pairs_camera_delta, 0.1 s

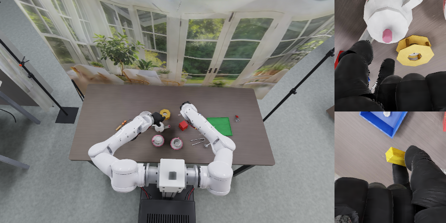R 155 8 1467, -11 60 79, -12 78 -61, 9, tips 17 -131 190, 17 -154 186, -3 -123 118, 10 -123 107, 24 -121 99. L -51 90 1429, 37 62 69, 25 -78 57, 25, tips -22 123 196, -20 157 194, -28 122 116, -12 121 111, 6 120 103. Camera 1408, 2 -49 -87

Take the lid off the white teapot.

R: grip=-9 thumb thumb_x=+0 thumb_y=+0 thumb_z=+0 index index_x=+0 index_y=-1 index_z=+0 | L: position x=-7 y=-3 z=+5 rotation rx=+0.1 ry=-1.0 rz=-1.8 grip=+2 thumb thumb_x=+0 thumb_y=+0 thumb_z=+0 index index_x=+0 index_y=+0 index_z=+0
